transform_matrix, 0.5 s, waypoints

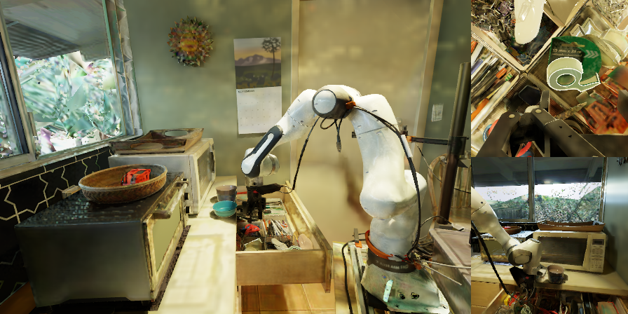R 499 -195 195, -5 18 -98, 44 89 14, 72. Camera 196 762 740, 37 -90 -22, -93 -37 -4
matrix: -0.897 0.439 -0.053 0.499 0.424 0.888 0.179 -0.195 0.125 0.138 -0.982 0.195; gripper: 0.072

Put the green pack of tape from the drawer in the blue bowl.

matrix: -0.894 0.441 -0.079 0.496 0.417 0.883 0.215 -0.193 0.165 0.159 -0.973 0.114; gripper: 0.073
